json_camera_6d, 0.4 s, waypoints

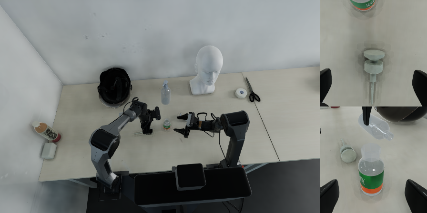R 106 105 1064, -89 -3 45, 28 -82 50, 79. L -68 112 1044, 15 49 86, 12 85 -51, 97. Camera 1050, -2 -52 -85
{"right": {"position": [0.106, 0.105, 1.064], "rotation": [-0.350, -0.577, -0.738, 0.281, -0.816, 0.504], "gripper": 0.079}, "left": {"position": [-0.068, 0.112, 1.044], "rotation": [0.981, -0.182, -0.066, 0.124, 0.851, -0.510], "gripper": 0.097}}

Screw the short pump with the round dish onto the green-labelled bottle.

{"right": {"position": [0.106, 0.105, 1.064], "rotation": [-0.349, -0.577, -0.738, 0.283, -0.816, 0.504], "gripper": 0.080}, "left": {"position": [-0.071, 0.117, 1.048], "rotation": [0.988, -0.149, -0.032, 0.112, 0.850, -0.515], "gripper": 0.098}}
